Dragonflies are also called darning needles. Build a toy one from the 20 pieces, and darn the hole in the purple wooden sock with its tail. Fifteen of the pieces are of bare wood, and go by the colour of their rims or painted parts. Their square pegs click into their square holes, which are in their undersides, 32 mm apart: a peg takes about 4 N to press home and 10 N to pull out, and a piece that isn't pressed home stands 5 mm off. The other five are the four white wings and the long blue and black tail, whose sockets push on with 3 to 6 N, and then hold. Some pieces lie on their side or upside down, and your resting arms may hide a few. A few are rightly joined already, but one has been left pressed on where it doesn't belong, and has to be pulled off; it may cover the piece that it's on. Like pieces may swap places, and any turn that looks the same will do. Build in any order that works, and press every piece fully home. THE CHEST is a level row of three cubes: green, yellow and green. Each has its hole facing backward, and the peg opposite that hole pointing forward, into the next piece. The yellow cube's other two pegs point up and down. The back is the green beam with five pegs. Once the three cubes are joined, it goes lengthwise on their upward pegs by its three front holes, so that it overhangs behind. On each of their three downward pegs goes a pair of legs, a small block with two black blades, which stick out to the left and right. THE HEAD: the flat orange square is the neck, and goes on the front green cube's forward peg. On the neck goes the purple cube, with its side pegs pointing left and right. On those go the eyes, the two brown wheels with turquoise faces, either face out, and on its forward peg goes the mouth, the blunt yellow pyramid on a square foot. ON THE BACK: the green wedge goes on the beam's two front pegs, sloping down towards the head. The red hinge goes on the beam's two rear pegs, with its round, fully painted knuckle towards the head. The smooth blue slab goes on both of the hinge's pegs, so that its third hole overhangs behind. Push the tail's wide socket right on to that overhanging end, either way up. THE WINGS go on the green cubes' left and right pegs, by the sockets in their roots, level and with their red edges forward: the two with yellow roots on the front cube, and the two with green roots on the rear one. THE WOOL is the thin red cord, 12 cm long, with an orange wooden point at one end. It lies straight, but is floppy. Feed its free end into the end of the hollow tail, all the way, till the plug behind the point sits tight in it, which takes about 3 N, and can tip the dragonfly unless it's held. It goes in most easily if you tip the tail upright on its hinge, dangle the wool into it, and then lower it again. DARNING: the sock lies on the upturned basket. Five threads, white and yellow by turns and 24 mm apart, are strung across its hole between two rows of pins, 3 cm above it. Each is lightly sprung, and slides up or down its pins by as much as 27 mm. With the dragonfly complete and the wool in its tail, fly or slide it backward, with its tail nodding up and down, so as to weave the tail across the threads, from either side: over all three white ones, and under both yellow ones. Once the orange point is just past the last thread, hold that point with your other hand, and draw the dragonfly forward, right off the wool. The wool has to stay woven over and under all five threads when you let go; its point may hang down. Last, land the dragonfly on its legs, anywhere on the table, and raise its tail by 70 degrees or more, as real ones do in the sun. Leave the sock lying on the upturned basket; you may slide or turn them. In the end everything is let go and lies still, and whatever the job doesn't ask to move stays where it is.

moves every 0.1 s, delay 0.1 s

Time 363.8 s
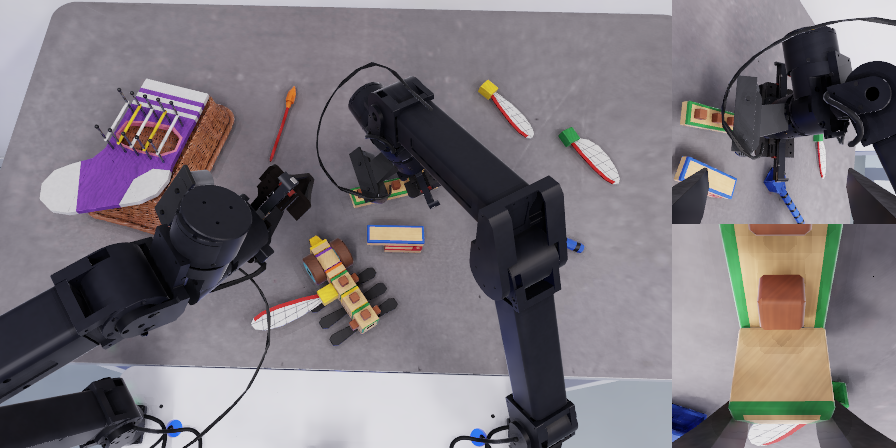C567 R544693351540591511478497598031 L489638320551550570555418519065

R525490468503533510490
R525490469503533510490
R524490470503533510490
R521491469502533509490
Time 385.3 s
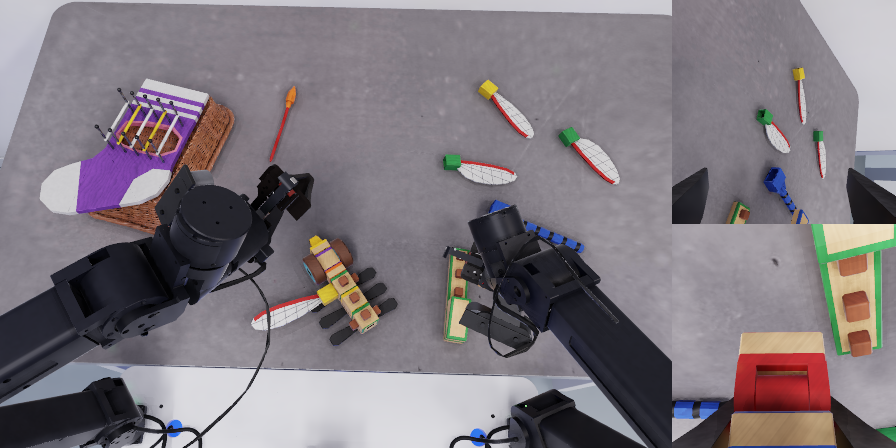C567 R565687311512590542404500529031 L489638320551550570555418519065

R499500505505483499490
R499500504503488499490
R499500503502492499490
R499501502502495500490
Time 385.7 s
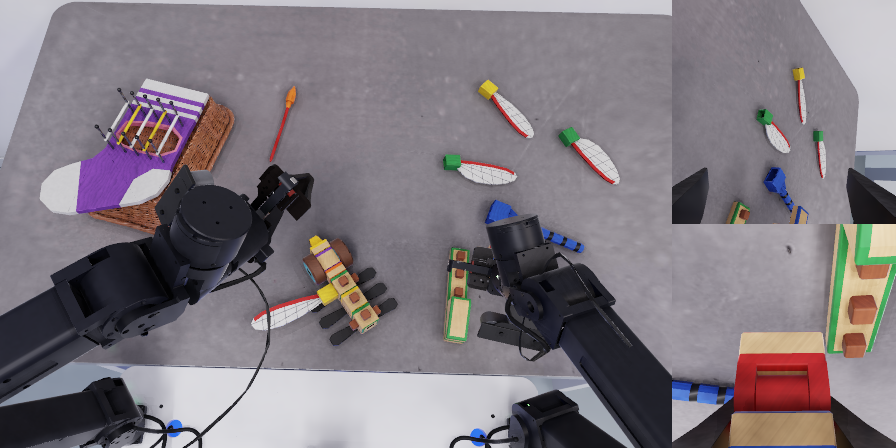C567 R565687312508589546401501516031 L489638320551550570555418519065

hold
hold
hold
hold
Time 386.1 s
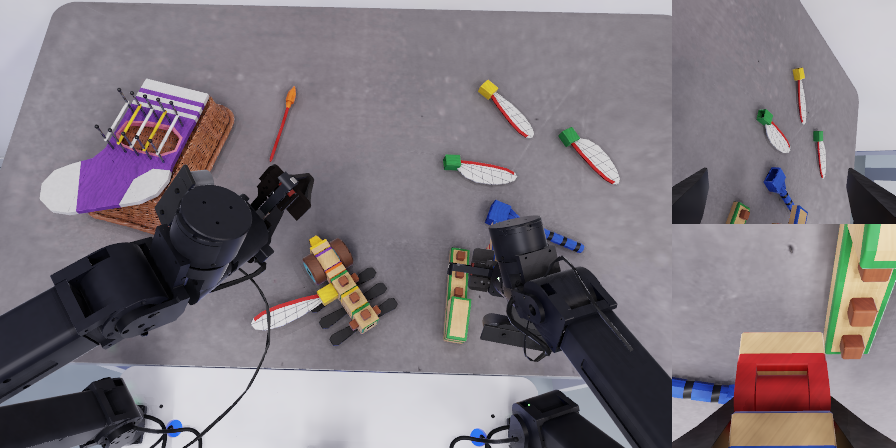C567 R565687312507588547401500514031 L489638320551550570555418519065

hold
hold
hold
R495502503
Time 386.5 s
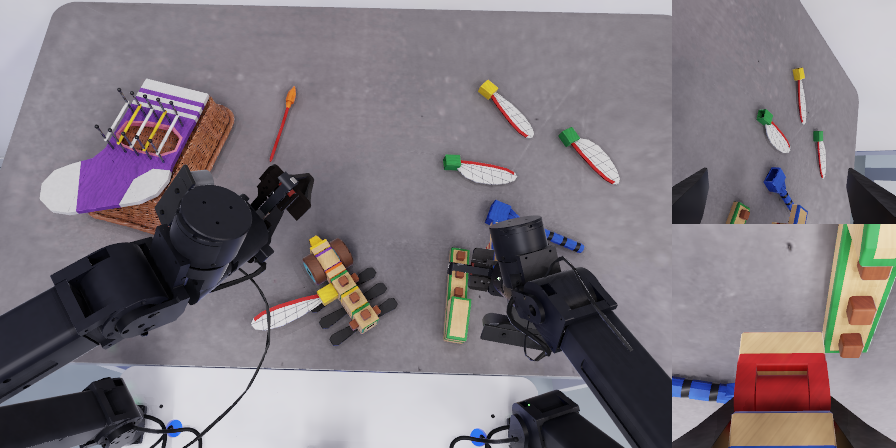C567 R564688313506588547401500514031 L489638320551550570555418519065

R490504505
R481507510
R476508514502500500490
R479508513503501500490
